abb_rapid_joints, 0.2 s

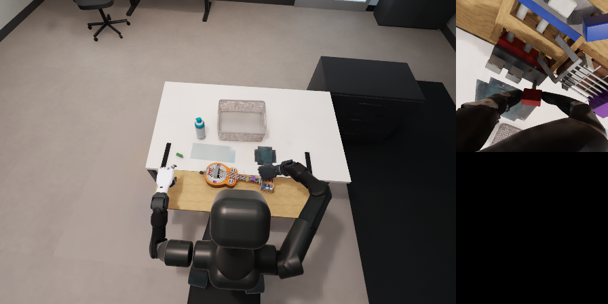R joints -85 -45 108 28 -76 -25 -46, 501 -166 84, 40 -4 -92, -40 89 -21, 19, tips -15 96 167, -15 141 177, -33 104 137, -39 104 115, -53 104 115. L joints -8 30 18 -30 55 4 -35, 417 342 176, 51 -42 -75, 82 -2 57, 56, tips 41 98 150, 42 175 146, 50 116 106, 63 116 91, 86 113 82. Camera -88 29 1286, 52 3 -86, 8 -100 2
T_ROB_R: MoveAbsJ [-85.2,-44.6,107.6,28.4,-75.8,-25.3,-46.0], vmax, fine, tool0;
T_ROB_R: g_MoveTo 18.7;
T_ROB_R: Set_thumb [-15.5,95.9,166.8];
T_ROB_R: Set_index [-15.5,140.6,176.7];
T_ROB_R: Set_middle [-33.4,104.4,136.7];
T_ROB_R: Set_ring [-38.9,104.2,115.3];
T_ROB_R: Set_little [-53.5,103.9,114.7];
T_ROB_L: MoveAbsJ [-8.0,29.9,17.5,-30.1,54.9,4.3,-35.5], vmax, fine, tool0;
T_ROB_L: g_MoveTo 55.6;
T_ROB_L: Set_thumb [41.3,98.5,150.2];
T_ROB_L: Set_index [42.3,175.0,145.6];
T_ROB_L: Set_middle [49.9,116.3,106.3];
T_ROB_L: Set_ring [62.6,115.7,91.1];
T_ROB_L: Set_little [85.6,113.3,82.0];

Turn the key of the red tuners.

T_ROB_R: MoveAbsJ [-87.6,-40.3,116.6,36.6,-78.8,-19.9,-59.5], vmax, fine, tool0;
T_ROB_R: g_MoveTo 0.0;
T_ROB_R: Set_thumb [-16.2,95.4,166.9];
T_ROB_R: Set_index [-15.5,141.2,176.9];
T_ROB_L: g_MoveTo 58.0;
T_ROB_L: Set_thumb [41.3,99.3,150.1];
T_ROB_L: Set_index [42.2,174.9,145.6];
